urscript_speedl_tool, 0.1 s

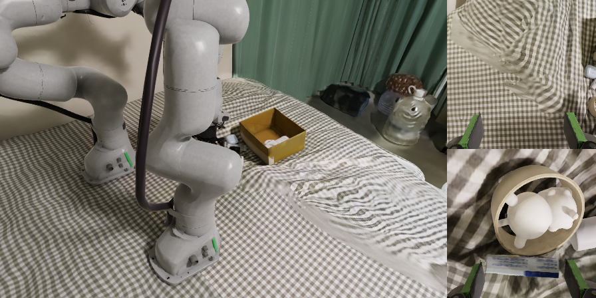R -80 779 915, -10 99 -11, 96 6 -27, 87. L -209 395 1184, 36 86 35, 65 4 -76, 87. Camera 808, 0 63 78, 100 1 0

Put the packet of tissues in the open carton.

speedl(in_tool([0.001, -0.002, 0.003, 0.00, 0.00, 0.00]), a=5) # right
rq_move(1) # right
speedl(in_tool([0.000, 0.000, 0.000, 0.00, 0.00, 0.00]), a=5) # left
rq_move(1) # left
